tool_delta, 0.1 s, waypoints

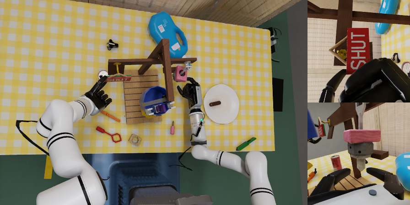R 352 902 180, -85 -8 52, 50 16 85, 29, tips -7 74 133, -5 125 140, -14 89 85, -32 88 81, -51 93 79. L 26 807 159, 42 9 90, 2 99 -11, 45, tips 13 63 135, 15 129 142, 20 86 84, 37 87 77, 56 94 73. Camera 1032, 25 96 10, 97 -25 0

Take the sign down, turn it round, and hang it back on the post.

R498485478500499500507t500501500i500500500 L512501474501500499455t500500500i500500500
